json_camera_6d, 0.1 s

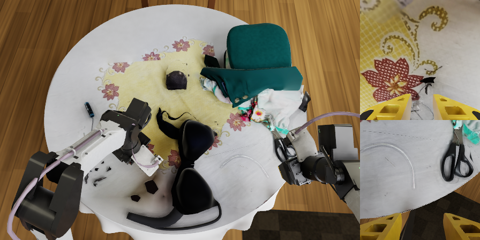R 302 121 781, -17 8 98, 92 -35 18, 38. L -139 109 922, 3 39 92, -65 70 -28, 19. Camera 904, 1 -45 -90
{"right": {"position": [0.302, 0.121, 0.781], "rotation": [-0.354, -0.935, 0.012, 0.920, -0.346, 0.183], "gripper": 0.038}, "left": {"position": [-0.139, 0.109, 0.922], "rotation": [0.755, 0.594, -0.276, -0.655, 0.701, -0.282], "gripper": 0.019}}

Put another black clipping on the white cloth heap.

{"right": {"position": [0.302, 0.121, 0.781], "rotation": [-0.353, -0.935, 0.011, 0.921, -0.346, 0.181], "gripper": 0.039}, "left": {"position": [-0.147, 0.123, 0.937], "rotation": [0.760, 0.583, -0.288, -0.650, 0.686, -0.328], "gripper": 0.014}}
